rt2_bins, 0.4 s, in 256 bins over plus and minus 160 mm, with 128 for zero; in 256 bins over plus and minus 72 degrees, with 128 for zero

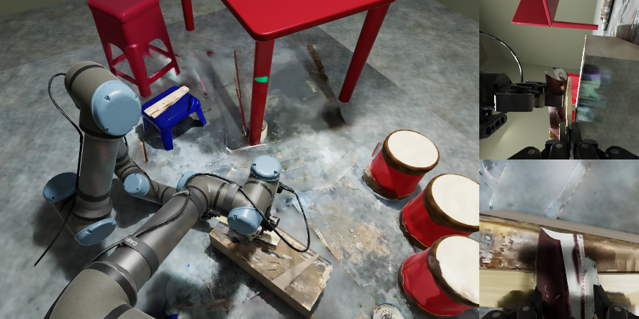R 496 -86 127, -6 -4 -100, 57 -82 0, 51. L 415 27 97, 57 -81 15, -2 -20 -98, 6. Camera 260 -400 1034, 29 51 -81, 87 -49 0

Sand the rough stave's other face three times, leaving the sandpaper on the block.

0 132 122 128 128 128 128 222 128 128 128 128 128 128 254
